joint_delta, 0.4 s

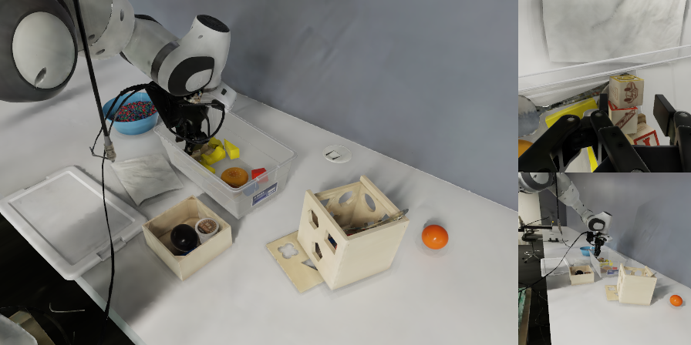R joints 22 22 -3 -106 25 127 21, 574 277 72, -10 31 -95, 29 92 27, 47. Camera 89 -397 661, 58 50 -64, 65 -76 -1

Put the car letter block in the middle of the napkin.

R503501503482510534492501
